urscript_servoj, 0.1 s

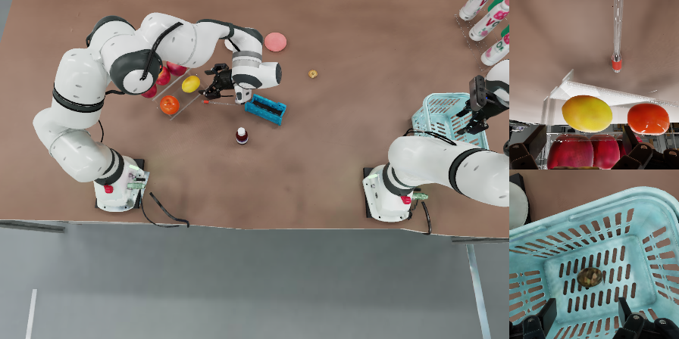R joints -6 -28 -48 -159 -21 123 -112, 202 -753 150, -11 20 -97, 97 -19 -15, 72. L joints -46 42 -17 -99 44 83 20, 373 216 88, 17 85 -50, -98 19 0, 87. Camera -280 -21 1177, 26 1 -96, 4 -100 0
servoj([-0.1119, -0.4915, -0.8380, -2.7744, -0.3601, 2.1518, -1.9525]) # right
rq_move(45) # right
servoj([-0.8093, 0.7355, -0.2928, -1.7269, 0.7643, 1.4552, 0.3514]) # left
rq_move(1) # left

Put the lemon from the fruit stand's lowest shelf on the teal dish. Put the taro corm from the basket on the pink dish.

servoj([-0.1034, -0.4433, -0.8766, -2.8112, -0.3667, 2.2352, -1.9710]) # right
rq_move(43) # right
